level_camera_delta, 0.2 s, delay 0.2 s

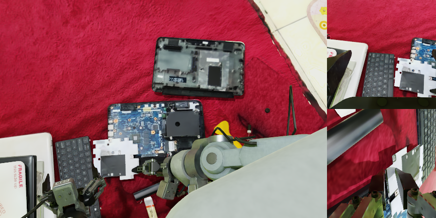R -74 1168 137, -71 70 2, -70 -71 1, 16. L -214 966 120, -22 58 78, 96 -1 28, 101. Camera 1192, 0 97 26, 100 0 0

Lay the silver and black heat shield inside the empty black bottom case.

R498469499499500499484
